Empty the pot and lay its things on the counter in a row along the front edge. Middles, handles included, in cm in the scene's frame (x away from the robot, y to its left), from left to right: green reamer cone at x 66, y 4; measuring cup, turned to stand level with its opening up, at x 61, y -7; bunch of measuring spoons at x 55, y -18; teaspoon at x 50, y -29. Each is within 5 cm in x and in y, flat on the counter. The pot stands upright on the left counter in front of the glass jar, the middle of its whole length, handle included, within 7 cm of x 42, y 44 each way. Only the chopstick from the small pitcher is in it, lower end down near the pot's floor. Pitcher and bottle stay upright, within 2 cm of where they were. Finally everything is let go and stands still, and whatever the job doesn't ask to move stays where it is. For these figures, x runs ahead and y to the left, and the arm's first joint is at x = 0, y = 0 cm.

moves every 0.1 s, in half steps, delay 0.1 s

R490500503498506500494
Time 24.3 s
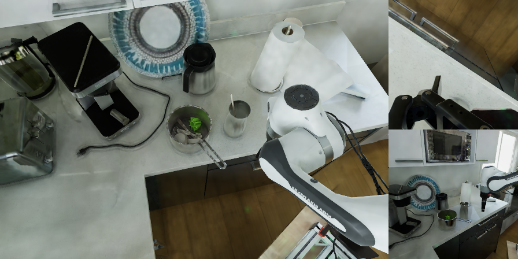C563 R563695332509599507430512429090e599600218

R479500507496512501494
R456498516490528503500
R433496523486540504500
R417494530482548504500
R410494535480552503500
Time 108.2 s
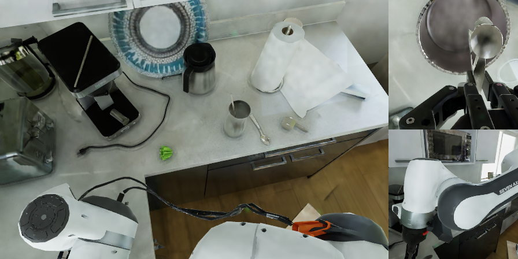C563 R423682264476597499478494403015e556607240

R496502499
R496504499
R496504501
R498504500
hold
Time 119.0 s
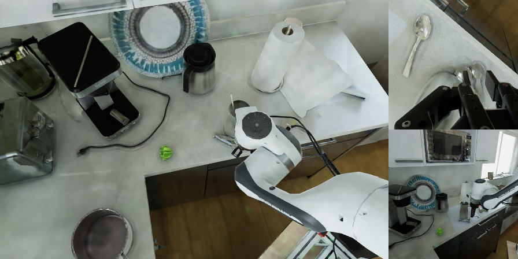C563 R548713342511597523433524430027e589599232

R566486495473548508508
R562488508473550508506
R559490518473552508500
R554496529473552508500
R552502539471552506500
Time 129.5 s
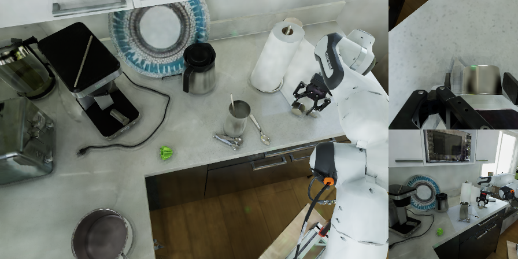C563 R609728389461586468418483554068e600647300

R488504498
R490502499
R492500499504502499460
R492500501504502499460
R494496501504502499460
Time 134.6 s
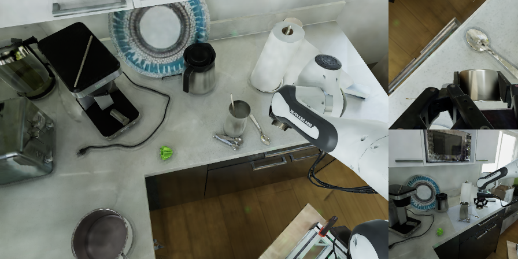C563 R579712361494600501414494551048e587602250

R429486427530500482490
R430488433530498482490
R427488441530496482490
R426490448530494484490
R426492458532492485490
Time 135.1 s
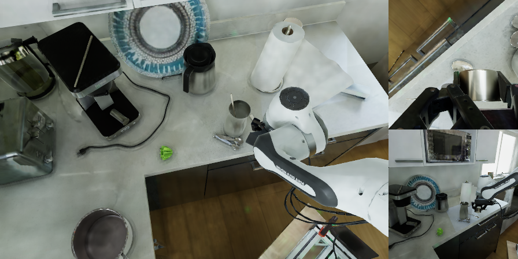C563 R564712350506598519412496548048e590599234

R425492466532490485490
R424494476533488487490
R423494484533488487490
R423496495533486487490
R424498504533484487490
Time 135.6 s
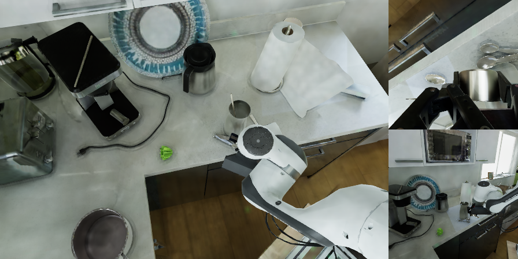C563 R546712343512591540408495539048e589599227

R423500515531480490490
R420502523531478492490
R420508531529478492490
R417510540529476494490
R410508547527476494490
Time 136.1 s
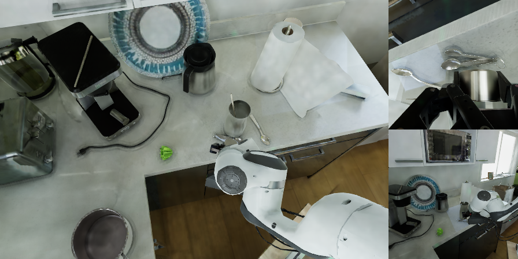C563 R530713341510580560403496522048e585599228

R406508553528476496490
R403510556528476496490
R401512558528476496490
R405520559527478494490
R407524559527480494490
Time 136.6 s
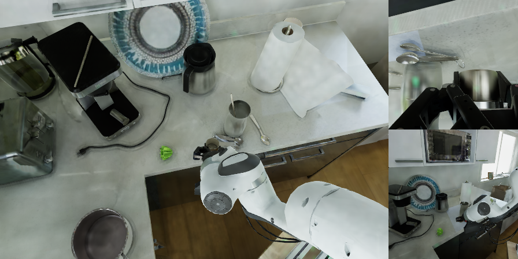C563 R514716345500568574400497503048e579600237

R430520552520488497490
R440526549516492498490
R450528547514494498490
R454528545514496500490
R463520539510498501490
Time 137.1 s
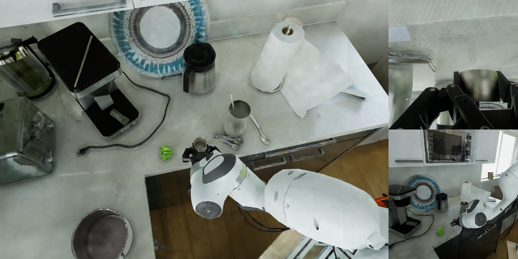C563 R504722348494560579400500492048e573603247

R469520539508500501490
R475516538508502501490
R479514535508502501490
R482512533506502501490
R482510533506502501490
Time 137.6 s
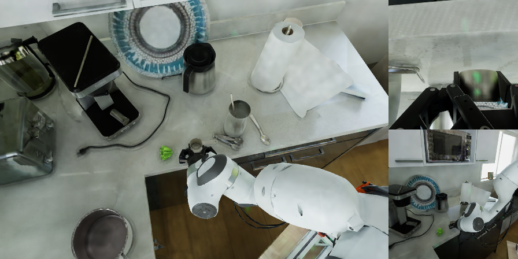C563 R500727350492559580401500490048e570606253

R484508532506502501490
R484506532506502501490
R484506530506504501490
R486506530506504501490
R486502530506504501514
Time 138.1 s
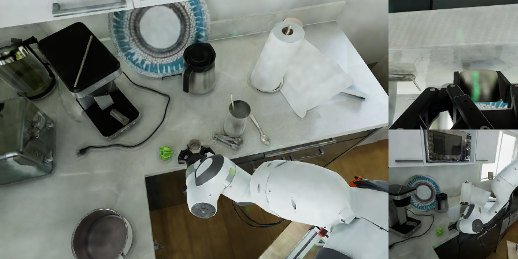C563 R499730350492559580401500489048e569607255

R488498530506502501514
R490494530506502501514
R492492529506504501509
R494492527506504501500
R494492527506504501500
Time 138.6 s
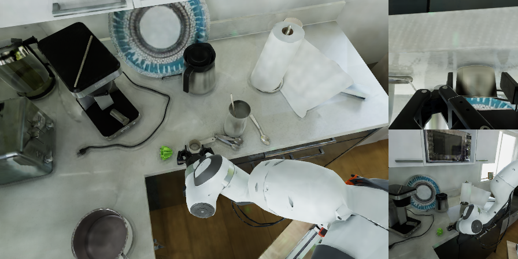C563 R498730351491559581401500489063e568608257

R493496523
R494500515
R497502508
hold
hold
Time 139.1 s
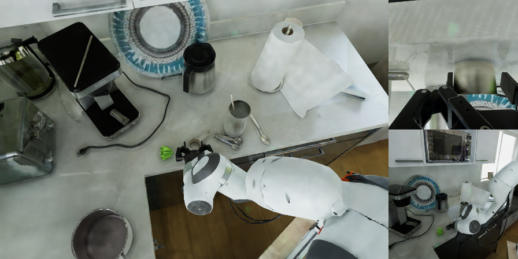C563 R497730354492557582400500491063e568608258

hold
R502498498
R502498498
R502498498
R504498499
R504498499
R504498499
R504498499
R502498498
hold
hold
hold
R504498497
R504498497
R504498497
R502498498
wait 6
R502498488
R502494473
R505484449
R508472428
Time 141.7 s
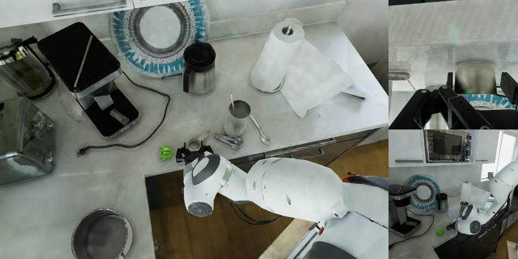C563 R497730352492557582401500490063e568608256

R511434430
R512400440
R524366466499500496500
R535348487497498492500
R554348511494494489487
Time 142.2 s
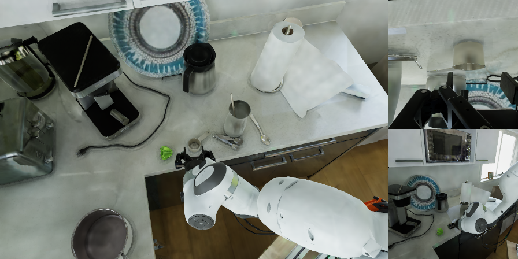C563 R498717343492557582400500491063e573602243

R569356529492492487487
R572380537490492485489
R568400537490492487500
R559420536490492487492
R554434539490492489492
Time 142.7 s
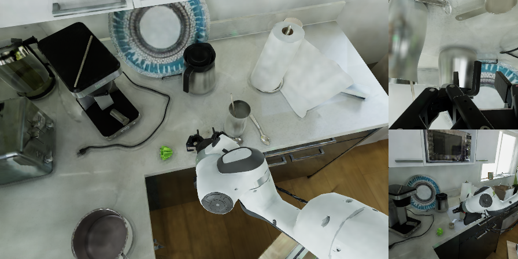C563 R510692349495559580401507488049e583599227

R555442545490492489494
R555448551490490489500
R556454557490490489492
R553458559493490491491
R537468551493492493493
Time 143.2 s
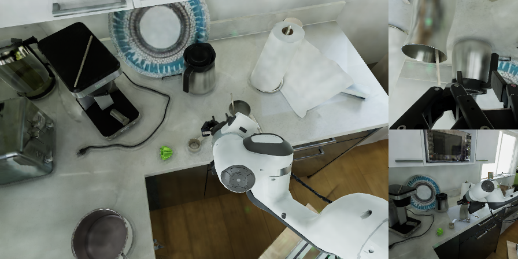C563 R522682357497563577402513485037e588599223

R529476547495492495500
R522482543495492495500
R520486542495494497500
R518488542495494497500
R513490539495494497500
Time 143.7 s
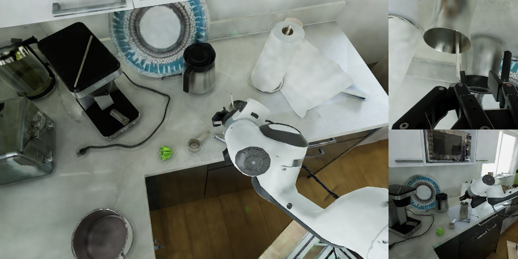C563 R529678362498565576403517483033e589599223

R505494534496494499500
R500496532496494499500
R501496534496496499500
R503496536496496499500
R503496536496496499500
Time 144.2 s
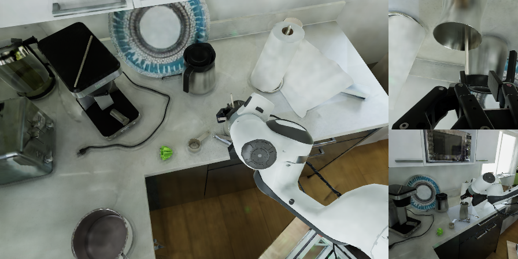C563 R532677365498566575403518482033e590599224

R503498534496494499500
R498500531496494501500
R494500527
R491500525
R489500524
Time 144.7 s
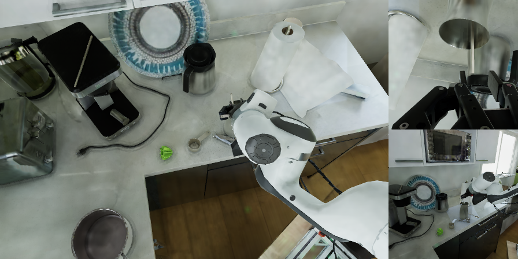C563 R534677366498566575403518481033e590599225

R489500524
R489500524
R491500521
R492502515
R493502507
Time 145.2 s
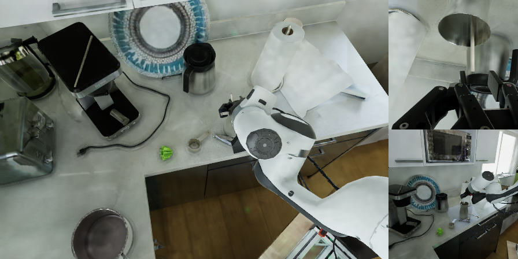C563 R534676369497567574404518480033e589599227

R496500501
hold
R501498496
R503498495
R503498495
R503498495
R503498495
R503498495
R503498495
R503498495
R503500495
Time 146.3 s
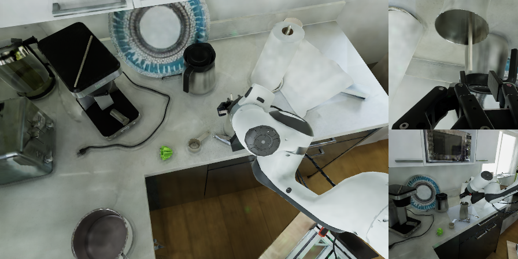C563 R532677370496567574404518479033e589599228

R503502495
R503504495
R503504495
R502502498
hold
hold
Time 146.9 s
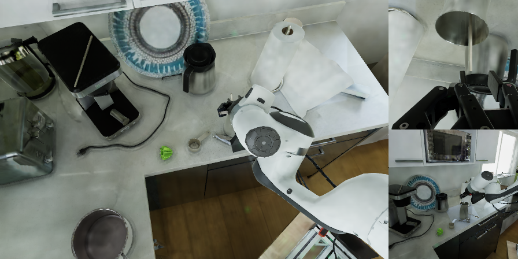C563 R533677369496567574404518479033e589599228

hold
R501504504
R501508510
R501522524
R499536538502502500500
R497546551
R490548562
R484542563
R482536561
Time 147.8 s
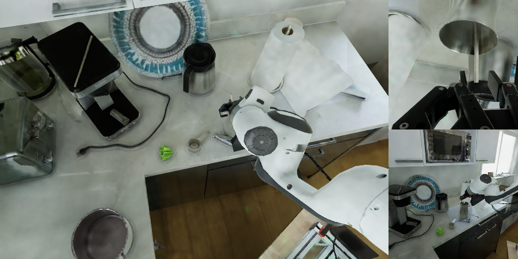C563 R535682373498567574404519480033e587599232

R481528553
R482522547
R483516541
R485514536
R486512532
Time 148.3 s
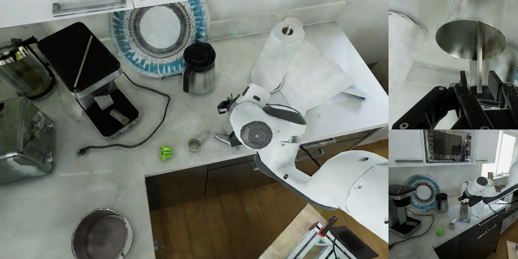C563 R534687378498567574404519480033e585600239

R486510528
R485508526501500504466
R487506524501500504466
R486502518503500504470
R487498512501500504479
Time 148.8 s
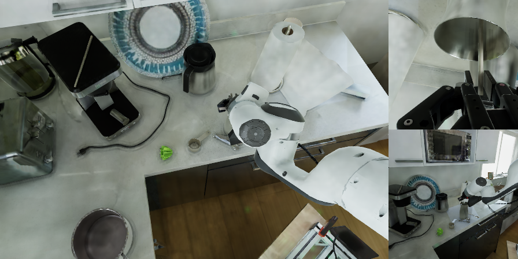C563 R534688380498567574404519480016e584600241

R487498510501500504488
R487500510501500504494
R487500510501500504494
R487500510501500504494
R489488510
R489476510
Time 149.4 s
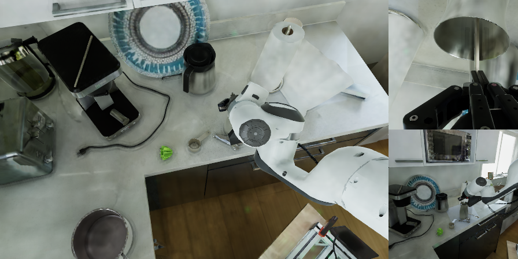C563 R534688380498567574404519481005e584600241

R493444505
R496416501
R496386499
R496368499
R492358501
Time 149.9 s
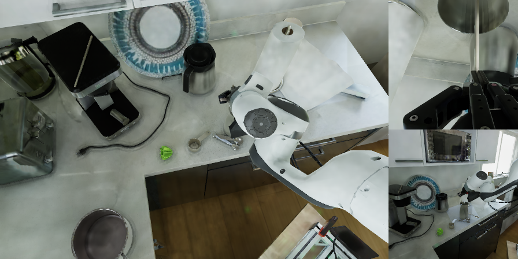C563 R533675381496567574403516481005e586600237

R491356505
R489366512
R490376516
R490408516
R492436513
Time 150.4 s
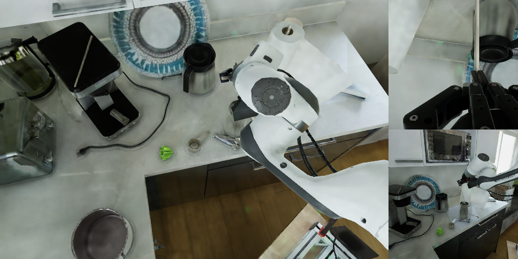C563 R532649381497566575403516481005e588599230

R493468511
R495490509
R497500508
R497504508
R497504508
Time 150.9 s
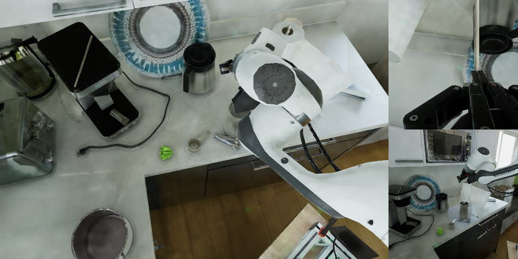C563 R531643382497566575403517481005e589599230

R495504509
R495502509
R495502509
R497500506
R499500504
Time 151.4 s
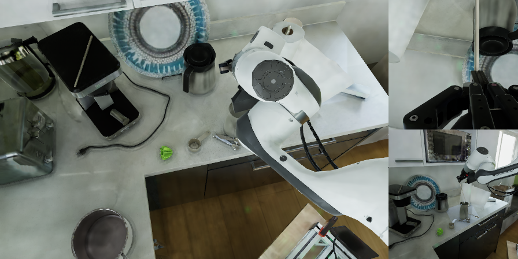C563 R531643383497567574404517480005e588599231

hold
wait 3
R497500492
R490500489
R476500475
R463500463
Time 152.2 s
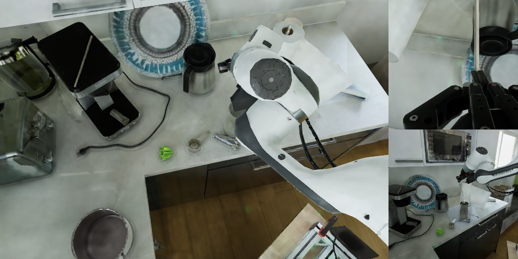C563 R530643383497567574404518480005e588599232

R448500447
R440500434500504502494
R438500428500508502494
R439502426500510502494
R441506425498510502494
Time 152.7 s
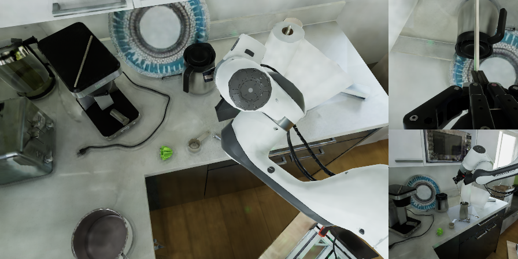C563 R518644374496569572404517478005e587599230

R444508427499512504494
R446510431497512505494
R444510433497514505494
R442510433495514505494
R440510434495516505494
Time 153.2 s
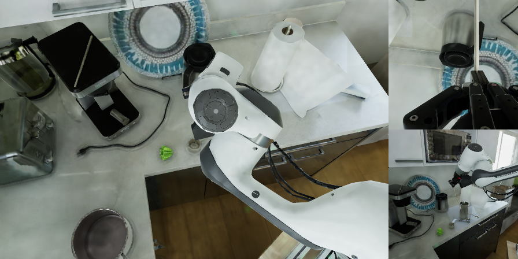C563 R506647361498573569403515481005e586599227

R439510436495516505494
R435514438493514507494
R431516441493514507494
R430518443491514507494
R430518445491516507494
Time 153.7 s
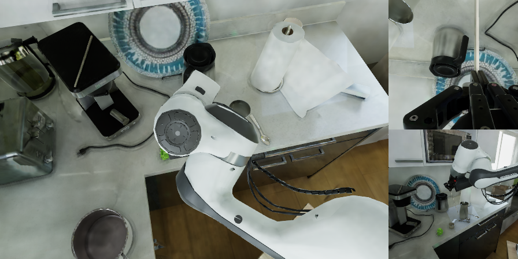C563 R494649348500576565402513486005e584599227

R428516445491516507494
R428516445491516507494
R426516446491516507494
R426516446491516507494
R426516446493516507494
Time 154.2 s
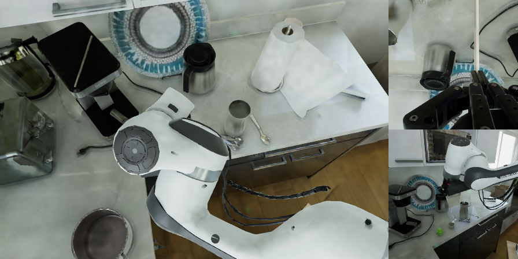C563 R481652336502581559401510490005e579600230

R426516446493516507494
R426516446491516507494
R426516446491516507494
R426516446491516507494
R424516446491516507494
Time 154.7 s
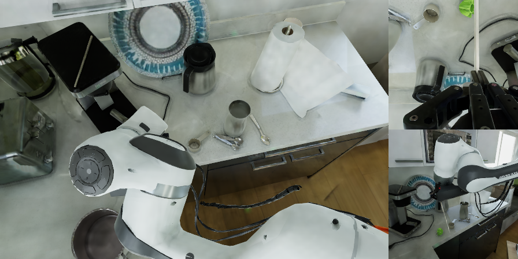C563 R468655323504584553400508495005e573601234

R424516446491516509494
R424516446491518509494
R424516446491518507494
R424514446491518507494
R422514446491518507494
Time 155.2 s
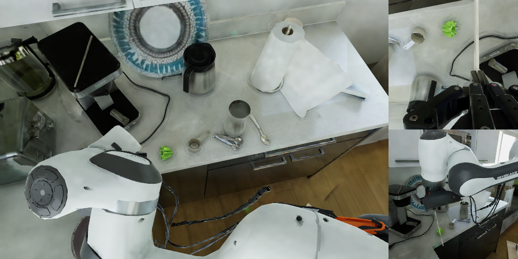C563 R455658311505588548400505500005e565604239

R420516448491518507494
R420516448491518507494
R422520450491516509494
R423524454491516509494
R432538459489516508494
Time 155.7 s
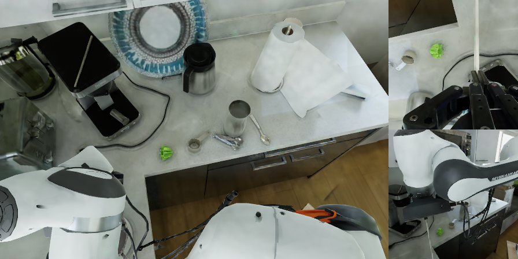C563 R442662299505591541400504505005e555609243

R436548462489518508494
R448564471487516508494
R459576477487514508494
R472584488487512508494
R477588497489512508494
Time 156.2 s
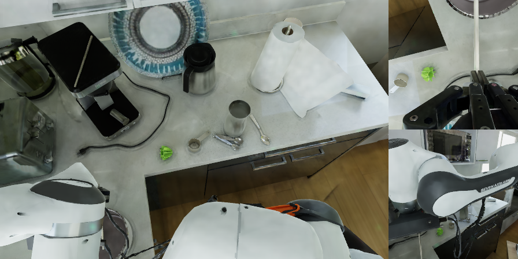C563 R433673291506594533400503509005e546614247

R486592502489510508494
R495592505491510507494
R499566508493510509494
R503560510495510509494
R503552508497510508494
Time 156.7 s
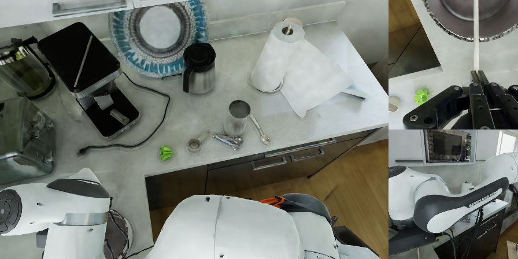C563 R431689289506597525401504510005e544617250

R505550507497508508494
R503540508499508506494
R505536507499508506494
R503530508499510506494
R503528508499510506494
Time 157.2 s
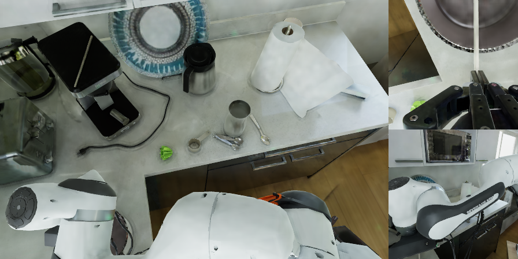C563 R431697289505597522400503509005e544618251

R501522510499510506494
R501522510501508508494
R501522510501508508494
R503520510501508508494
R503518510501510506494
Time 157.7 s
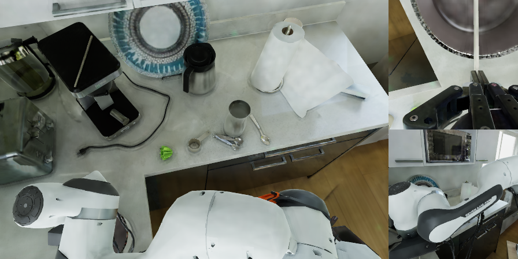C563 R431701289505598520400503509005e543618252

R503516510501510506494
R501512510501510506518
R501508508501508506518
R501506508501508506518
R501504510503508506508
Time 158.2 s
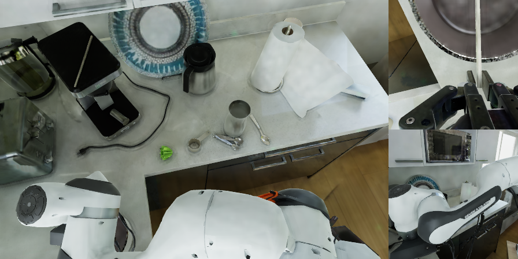C563 R431703289505598519401503510019e543618252

R501504510503508506500
R501504510503508506500
R503502510503508506500
R505500505503506504500
R506498503
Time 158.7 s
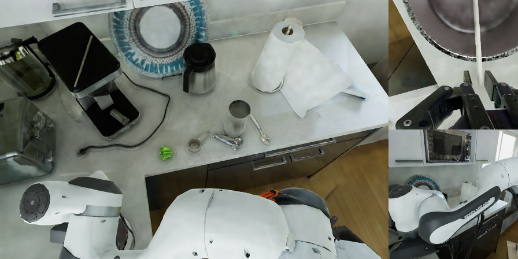C563 R431704290504598519401501513023e543618253

R506494499
R506492497
R504494497
R502496500
hold
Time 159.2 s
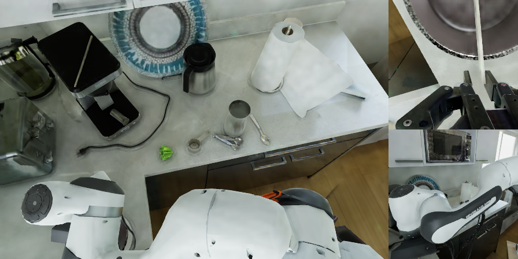C563 R431703290503598520401500514023e544617252

hold
hold
hold
hold
hold
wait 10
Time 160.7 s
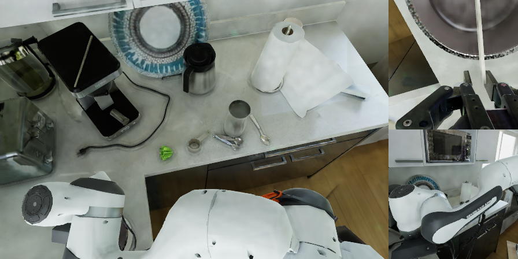C563 R432703290503598520401501514023e545617252

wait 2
R498488500500500500505
R500478500500500500505
R504450501500500500517
R510424501500500500513
R518404502500500498528
